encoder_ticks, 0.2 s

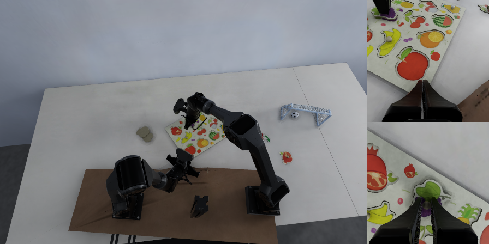R joints 35 133 -100 5 52 -31, 396 -6 26, 7 12 -99, 88 -47 0, 11. L joints -67 105 -23 -50 -39 12, 191 14 16, 61 -41 -68, -55 -83 0, 0. Camera -98 40 976, 46 -1 -89, -3 -100 -1
2443,3560,911,2105,2635,1695,11,1283,3243,1788,1479,1604,2189,0

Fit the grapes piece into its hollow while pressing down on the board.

2443,3559,915,2105,2635,1696,0,1283,3248,1792,1474,1628,2190,0
